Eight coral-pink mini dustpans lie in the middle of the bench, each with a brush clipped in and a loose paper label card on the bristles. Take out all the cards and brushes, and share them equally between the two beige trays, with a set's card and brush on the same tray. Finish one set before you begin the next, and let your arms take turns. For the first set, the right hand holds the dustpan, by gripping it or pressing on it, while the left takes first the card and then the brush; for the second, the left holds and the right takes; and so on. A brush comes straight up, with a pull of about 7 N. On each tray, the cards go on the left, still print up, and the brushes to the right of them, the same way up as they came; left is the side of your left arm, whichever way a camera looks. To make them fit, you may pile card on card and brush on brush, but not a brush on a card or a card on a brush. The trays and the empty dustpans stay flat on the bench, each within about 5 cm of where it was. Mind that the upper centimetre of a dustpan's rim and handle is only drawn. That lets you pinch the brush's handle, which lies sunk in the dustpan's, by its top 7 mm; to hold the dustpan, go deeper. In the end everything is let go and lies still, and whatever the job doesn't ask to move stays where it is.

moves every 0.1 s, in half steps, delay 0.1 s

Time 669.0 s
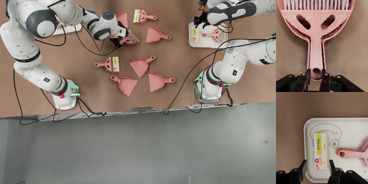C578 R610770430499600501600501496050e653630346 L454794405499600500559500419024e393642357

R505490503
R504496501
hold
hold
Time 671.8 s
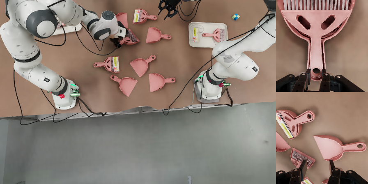C578 R535757442455587480580530448050e643643384 L454794405499600500559500419024e393642357

R347538486470528505500e391538561
R352542481470526503500e386538551
R357546478473526499500e380538540
R364548475476526498500e380536527
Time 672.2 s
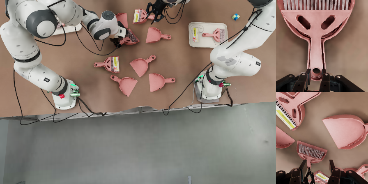C578 R514762435451582471574521436050e629648393 L454794405499600500559500419024e393642357

R370548475479526495500e380534517
R377548473481524495500e383532507
R385544473485522494500e387530498
R395542475487520493500e395528492
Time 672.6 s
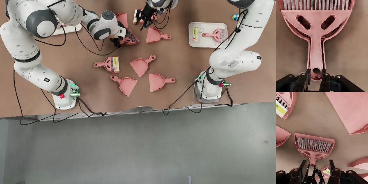C578 R495769427451580465569510428050e613653396 L454794405499600500559500419024e393642357

R403538477491520494500e403526485
R412534480493518494500e412524482
R422530484495518495500e421520478
R433524489497516497500e431518478
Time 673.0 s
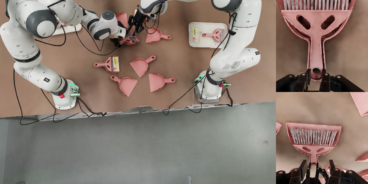C578 R482774420453579462565502424050e599657394 L454794405499600500559500419024e393642357

R443520496499514498500e443514479
R456516503500514498500e455510482
R468510511502512499500e469508486
R479506517502510500500e478504490
